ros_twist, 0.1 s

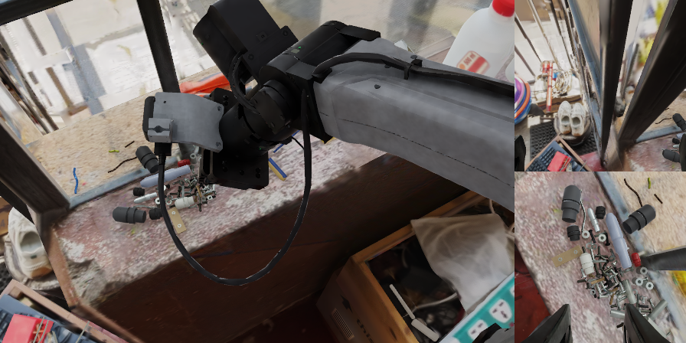R 311 2 110, 18 47 -86, 97 -21 9, 35. L 276 279 303, 83 2 -55, 3 -100 0, 98. Camera 40 5 616, 44 -10 -89, -23 -97 0

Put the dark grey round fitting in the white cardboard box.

right_twist: {linear: {x: -0.010, y: 0.202, z: -0.074}, angular: {x: 0.01, y: 0.10, z: -0.28}}
right_gripper: {position: 0.036}
left_twist: {linear: {x: 0.000, y: 0.000, z: 0.000}, angular: {x: 0.00, y: 0.00, z: 0.00}}
left_gripper: {position: 0.098}
